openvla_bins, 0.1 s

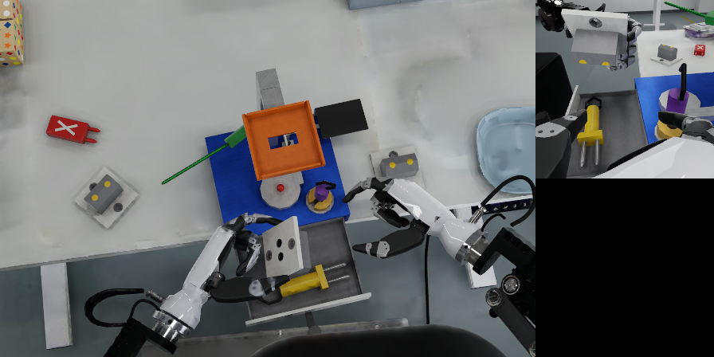R 121 62 1095, -96 23 15, -17 -93 33, 64, tips -14 103 193, -14 190 200, -26 128 150, -48 134 144, -69 139 137. L 16 95 1042, 91 -25 -34, -10 -91 40, 71, tips 57 111 194, 58 201 201, 60 136 146, 80 139 136, 101 145 128. Camera 1181, 0 -29 -96

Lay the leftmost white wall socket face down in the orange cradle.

126 129 125 127 123 131 184 128 128 128 128 128 128 128 128 128 128 128 128 128 128 128 128 128 128 128 128 128 143 128 128 128 128 128 128 128 128 128 128 128 128 128 128 128
